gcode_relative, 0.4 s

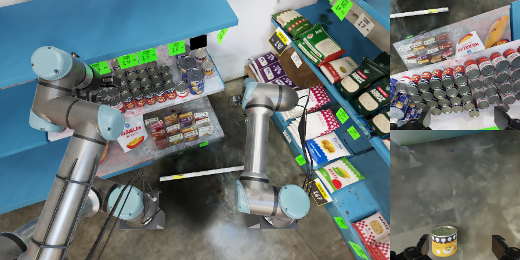R 743 -288 171, 3 -5 -100, 99 14 2, 88. L 367 375 932, 47 1 -88, -3 100 0, 88. Camera -148 40 1589, 45 1 -89, 0 -100 -2

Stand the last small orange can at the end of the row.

T1 G91 G1 X-13.0 Y-21.9 Z-36.5 A-9.4 B-1.1 C0.9 S87.5
